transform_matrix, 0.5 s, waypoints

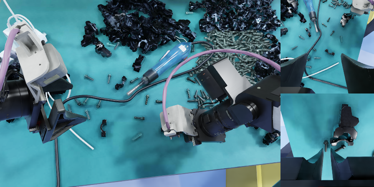R 183 -189 19, -1 38 -93, 100 0 -1, 15. L 237 90 176, 31 -84 -44, -94 -35 1, 74. Camera 54 11 562, 44 -12 -89, -11 -99 7
right matrix: 0.001 1.000 -0.010 0.183 0.926 0.003 0.376 -0.189 0.376 -0.010 -0.926 0.019; gripper: 0.015
left matrix: 0.166 -0.935 0.313 0.237 -0.410 -0.354 -0.841 0.090 0.897 0.012 -0.442 0.176; gripper: 0.074

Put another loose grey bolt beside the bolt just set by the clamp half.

right matrix: 0.025 1.000 -0.008 0.182 0.933 -0.020 0.360 -0.190 0.360 -0.017 -0.933 0.017; gripper: 0.016
left matrix: 0.166 -0.937 0.309 0.237 -0.408 -0.350 -0.843 0.090 0.898 0.014 -0.440 0.175; gripper: 0.075
